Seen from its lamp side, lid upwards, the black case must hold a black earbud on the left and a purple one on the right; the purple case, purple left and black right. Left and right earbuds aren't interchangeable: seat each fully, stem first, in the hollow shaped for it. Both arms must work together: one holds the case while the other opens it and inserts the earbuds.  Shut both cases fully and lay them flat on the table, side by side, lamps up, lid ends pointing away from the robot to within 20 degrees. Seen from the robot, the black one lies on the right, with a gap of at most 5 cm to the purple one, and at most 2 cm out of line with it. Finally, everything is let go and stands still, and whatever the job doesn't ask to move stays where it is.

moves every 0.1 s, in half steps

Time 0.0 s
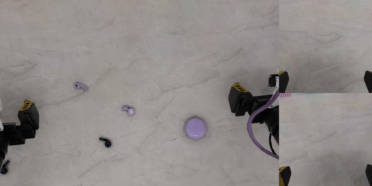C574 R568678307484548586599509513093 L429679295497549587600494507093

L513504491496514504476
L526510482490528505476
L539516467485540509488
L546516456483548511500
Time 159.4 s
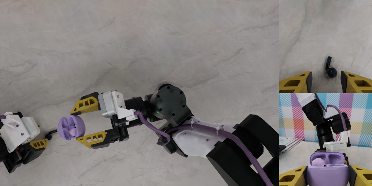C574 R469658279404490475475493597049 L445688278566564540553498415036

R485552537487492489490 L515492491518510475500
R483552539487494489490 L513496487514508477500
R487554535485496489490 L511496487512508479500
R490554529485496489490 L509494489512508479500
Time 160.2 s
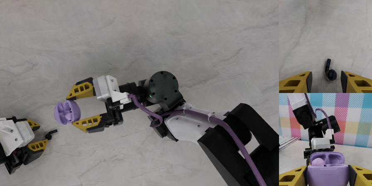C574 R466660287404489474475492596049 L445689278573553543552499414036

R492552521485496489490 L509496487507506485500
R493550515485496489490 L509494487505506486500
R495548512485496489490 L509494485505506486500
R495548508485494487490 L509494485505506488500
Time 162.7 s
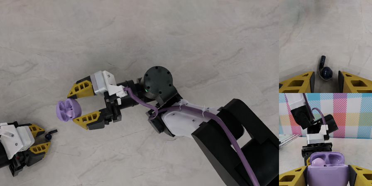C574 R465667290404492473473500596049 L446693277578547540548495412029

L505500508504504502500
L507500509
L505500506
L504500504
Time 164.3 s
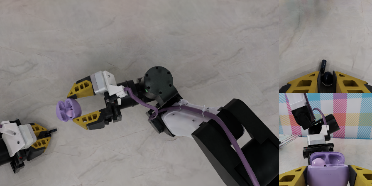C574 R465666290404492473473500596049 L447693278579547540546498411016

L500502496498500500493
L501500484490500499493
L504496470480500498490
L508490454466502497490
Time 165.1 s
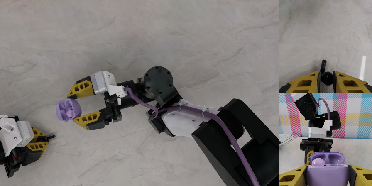C574 R465666290404492473473500596049 L447687275579554529545482412016

L497404512490506505490
L499408510488506505490
L499408510488506505490
L500430500488506503490
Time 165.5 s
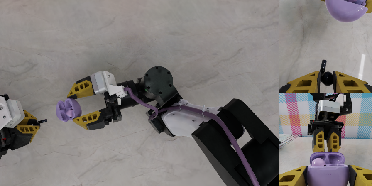C574 R465666290404492473473500596049 L445674282578557527543483412016

L502430502488506503490
L502426502486506505490
L503414516486508505490
L503436508486506503490
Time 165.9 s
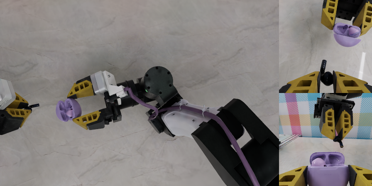C574 R465666290404492473473500596049 L444661288576560525542485410016

L505474488447476490490
L506504470410444477490
L506506472382420466490
L506502480373406463490
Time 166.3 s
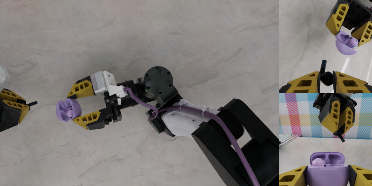C574 R465666290404492473473500596049 L444659288576561523554460426016

L505500484367398461490
L505500486363394461490
L505500488361394460490
L505500488361394460490
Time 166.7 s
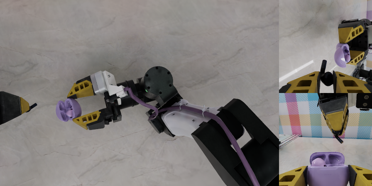C574 R465666290404492473473500596049 L445657288576561524564423493016

R530492504 L505500488369400463490
R557486509502502500490 L505498490378406466490
R573482510 L503498490396420469490
R530484502502500500490 L503498490400422472490
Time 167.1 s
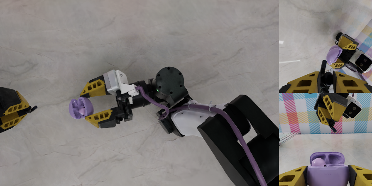C574 R473671293403494477477504597049 L446657290575562524535433565016

R475480492506496504490 L503498490400422472490
R442484479508492505490 L503498490406428472490
R418494475508492505490 L503498490410430475490
R413520481 L503498490410430475490
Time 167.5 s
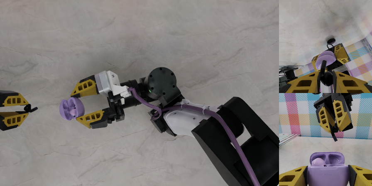C574 R465668290404491473473498596049 L445657291574563524501464593016

R415538489498498498490 L503498490410430475490
R438532497 L503498490429446480490
R464518501 L507484491439466491490
R486504505 L509472491444482499490
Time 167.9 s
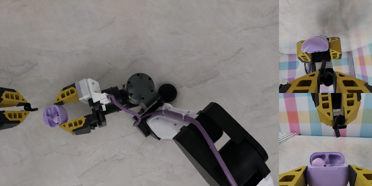C574 R457673288404492472472499596049 L445656292574564522477494597016

R491498507 L515478507458492503490
R492496505 L519494508468496503490
R492496505 L518510499474498502490
R494498503 L515518491478498500490
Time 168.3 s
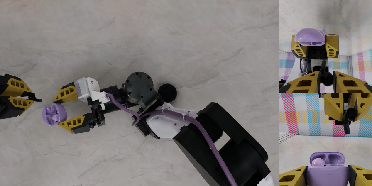C574 R456673289404492473473499596049 L447655297573567515477503597016

R496498502 L513516487482496501490
L513514485484496501490
L513516485486496501490
R498496498 L511520485486496501490
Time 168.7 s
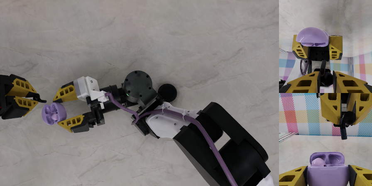C574 R456673289404493473473500596049 L449657296573568513477506597016

R498496498 L511524487488496501490
R498496498 L511526487488498499490
R500496498 L509520489490498499490
R500498498 L505516490490496499490
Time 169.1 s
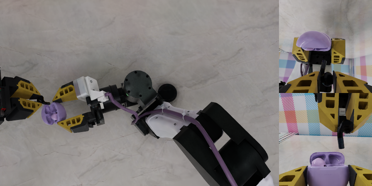C574 R456673289404492473473500596049 L451658296573568512477507597016

L503512490490496499490
L503512488490496499490
L503512488490498499490
L503512486488498499490
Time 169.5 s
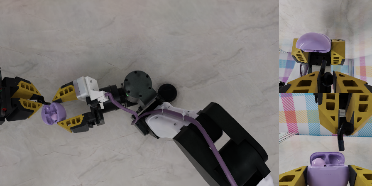C574 R456673289404492473473500596049 L451659296573568513477507597016

L503508490490498499490
L503506490492498499490
L501504490494498500490
L501502492
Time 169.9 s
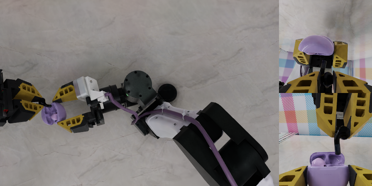C574 R456673289404492473473500596049 L451660295573568511476510596016

hold
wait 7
L504504498
L508510499
L508510501
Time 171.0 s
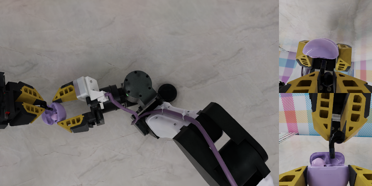C574 R456673289404492473473500596049 L451661294573568509476513596016

L503508506
L499508514508498503490
L499512514508498503490
L501514514508500503490
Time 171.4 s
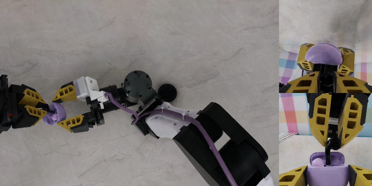C574 R456673289404492473473500596049 L452663293573568508475515596016

L505510514508500503490
L507510515508500503490
L507508515508500503490
L505508514508502503490
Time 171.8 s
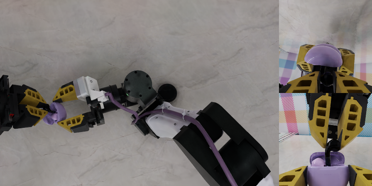C574 R456673289404493473473500596049 L452664293572569508475515596016

L505508512508502503490
R498498498 L505508512508502503490
R498498498 L505508512508502503490
R498498496 L505506512508502503490
R498496494 L503506510506502502490
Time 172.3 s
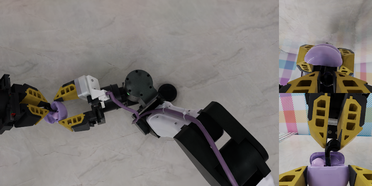C574 R456673290404493474474500596049 L453664294572569509475514596016

R497496494 L501506508
R497496494 L502504504
R497494494 L500504504
R497494494 L500504504
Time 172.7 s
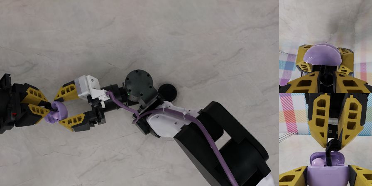C574 R457674290404493474474501597049 L453664294572569509475512596016

R497494494 L500504502
R497494494
R497494494
R497494494
R497494494
R497494494
R497494494
R498494496
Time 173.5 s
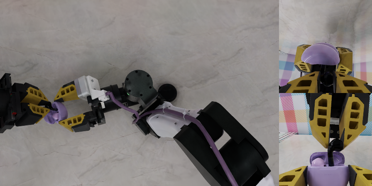C574 R456674289404493474473500596049 L453665294571570510476511596016

R498492496
R503498506
R503498506
R504498504
R503498506
R503498506
R502498506
R502498506
R502498504
R502498504
R502498504
R502498504
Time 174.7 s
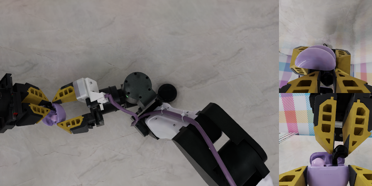C574 R456673289404492473473499596049 L453665294571570510476511596016

R502498504 L498498500500500498490
R502498504 L502496498502500496490
R502498504 L506494495502498494490
R502498504 L509494493502500494490
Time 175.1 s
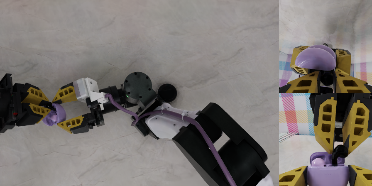C574 R456673289404492473473499596049 L453665294572569510476512596016

R500498504 L511494491505500492490
R500498504 L511492491504500494490
R500498504 L509492491504500496490
R500496504 L509490493
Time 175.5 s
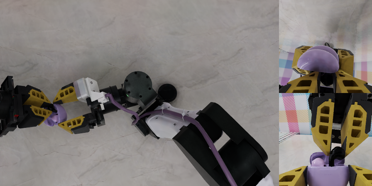C574 R456674289404493472472500596049 L454666294574567510476513596016

R498496504 L509490493
R498496504 L509492493
R498496502 L508494495504500502490
R498494502 L506496495
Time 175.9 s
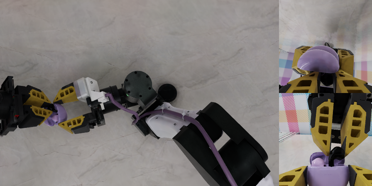C574 R456674289404493473472501596049 L454666294574567510476512596016

R498494502 L506498497
R498494502 L506498498
R498496502 L504500500502500504490
R498494502 L502500502
R498494502 L502502502
R498496502
R498496502
R498496502
R500496502
R500496502
R500496500
R500496500
R500496500
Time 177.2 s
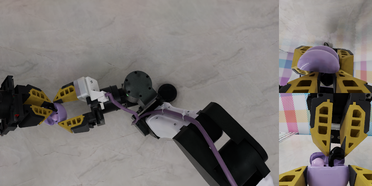C574 R456674289404493473473501596049 L454666294574567511475512596016

R500496500
R500496498
R500496498
R500496498
R500496498
R500496498 L500502498500502504514
R500496498 L500502498500502504510
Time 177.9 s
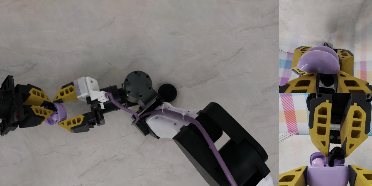C574 R456673289404493473473500596049 L454667294573567510476512596022

L500500498502502504507
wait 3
L494496498
L494494498
L490488497
L486482497
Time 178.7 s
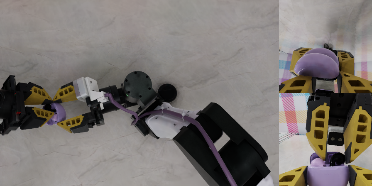C574 R456673289404492473473500596049 L455667294573567510476511596026

L482474495
L480468494
R502506502 L477460492500500498500
R502510502 L475454488500502496500
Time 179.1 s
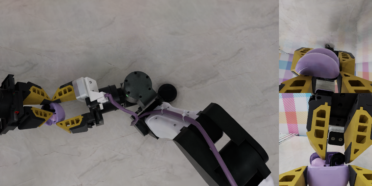C574 R456671289404491473473498596049 L454665294572568508477512597026

R502514502 L473438482509504489500
R502518502495500494490 L472422480518506481500
R502492502497502492490 L464414495532504483500
R504466502497502488490 L461406515545500484500
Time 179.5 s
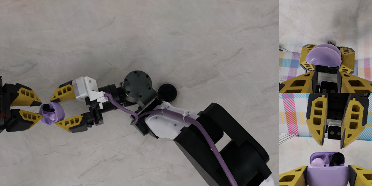C574 R455669289404492473473497596049 L450660292574566510480508598026

R504470500497502490490 L457442509540494483491
R504492498495502490490 L456480496530490482491
R504534498491502487490 L465504489519492484485
R504558498487502485490 L477520490513494485487
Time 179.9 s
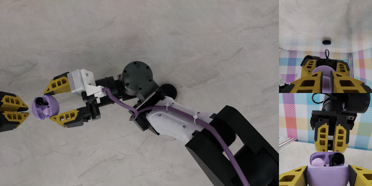C574 R455659290404491473473492596049 L444660290576562519476501597006

R504558498485502485490 L486512499517494485491
R504556496487502485490 L488514499515494483500
R504548498489500487490 L490500503515496485500
R502536498493500491490 L491494507513496487500
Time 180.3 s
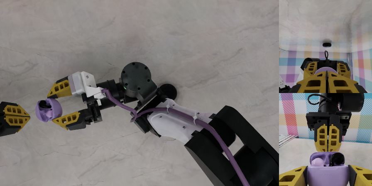C574 R456664289404495473474497596049 L443665289577560521474500597000

R502522500496500496490 L498494506511496489500
R502518500 L500500500507496489500
R502516500 L500500498505496488500
R502512500 L502498500505496488500
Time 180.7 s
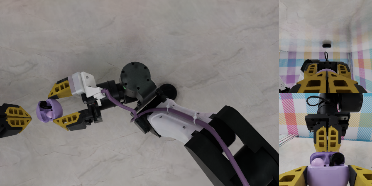C574 R456665289404495474474498596049 L443667288577560521475498597000

R502512500 L504498502505496488500
R502512500 L506500502503496488500
R500510500 L506494502503496488500
R500506500 L504492502503496488500
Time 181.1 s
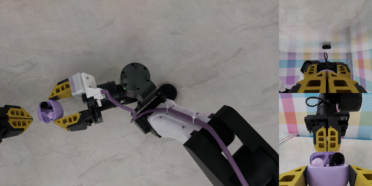C574 R456666289404496474474499596049 L443668288577560522474498597000

L504488502501496488500
L502488502501496488500
L502486502501496488500
L504486502501496488500
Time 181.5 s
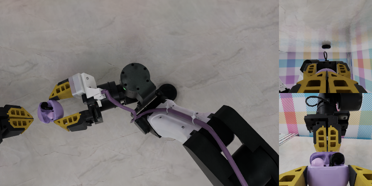C574 R456667289404496474474499596049 L444668288578559523474498596000

L502488500501498488500
L500492500501498492500
L498494500
hold
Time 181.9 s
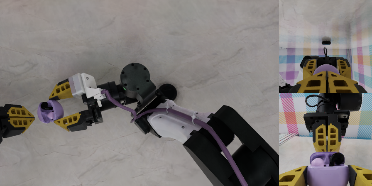C574 R456667289404496474474499596049 L445667288580555523473498596000

hold
L496502500
L496502500
hold
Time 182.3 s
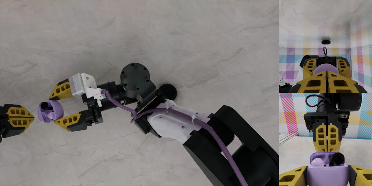C574 R456667289404496474474499596049 L444667288580555523473498596000

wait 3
L506506500498498502500
L512510501496496504500
L518508503498496504500
L517500509500498506500
L517494511503500506500
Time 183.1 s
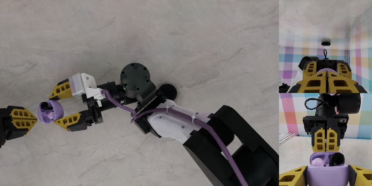C574 R456667289404496474474499596049 L446669288580555523471503596000

L513488511505500506500
L507484511505500506500
L507482509505500506500
L507480507505500506500
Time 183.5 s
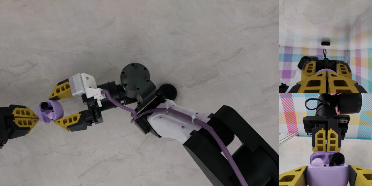C574 R456666289404496474474499596049 L447669288580555523470503595000

L507476507507500507500
L505472508507502507500
L505474508507502509500
L505478506507502507500
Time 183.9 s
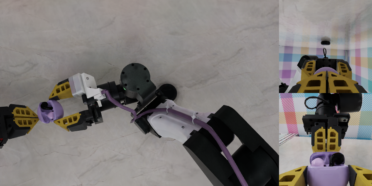C574 R456666289404496474474499596049 L447668288580555523470503595000

L505478506507502507500
L503478506507502507500
L503478506507502507500
L503480506507502507500
L503480506505500506500
L502486506
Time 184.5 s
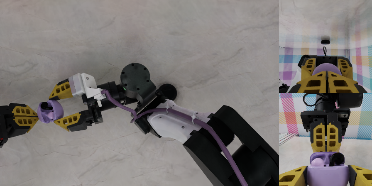C574 R456666289404496474474499596049 L447666289579556524471500596000

L500494506
L500498504
hold
hold
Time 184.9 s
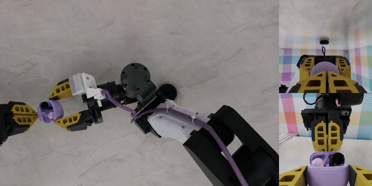C574 R456666289404496474474499596049 L447665289578557525470499595000

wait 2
L502498500
L504494500
L504490500
L504490500
L504490500
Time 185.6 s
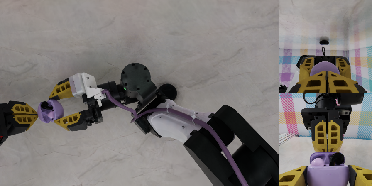C574 R456666289404496474474499596049 L447665289578558525470500595000

L504492500
L504492500
L504492500
L504492500
L504492500
L504492500
L502494500
L502496498
